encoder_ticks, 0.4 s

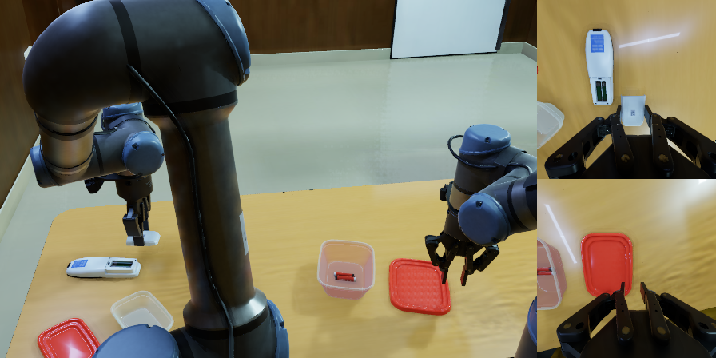R joints -58 -69 -151 -50 90 50, 279 -281 57, 0 0 -100, -31 -95 0, 32. L joints -71 -106 -117 -47 90 -62, 520 343 50, -1 0 -100, 98 -17 -1, 44. Camera -482 200 775, 85 -12 -51, -14 -99 0
1391,1264,332,1478,3075,2616,32,1242,837,719,1510,3074,1346,44

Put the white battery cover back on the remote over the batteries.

1391,1264,332,1478,3075,2616,32,1320,911,619,1536,3075,1430,5
